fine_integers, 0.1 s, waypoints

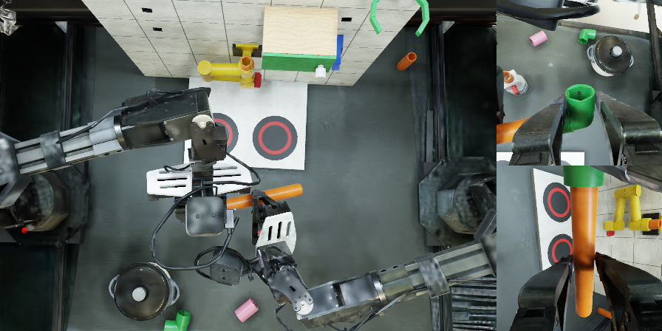R 2 -8 224, 69 34 -63, 69 -4 73, 21. L -32 88 268, -67 10 -73, -8 97 21, 29. Camera -2 0 949, 9 1 -100, 1 -100 -1
201,-807,22357,17269,19248,11362,2097,-3182,8754,26766,1934,-23972,-2182,2883

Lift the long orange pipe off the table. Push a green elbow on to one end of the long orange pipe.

204,-588,22787,17287,19282,11523,0,-3084,7782,27568,1919,-23859,-1713,0
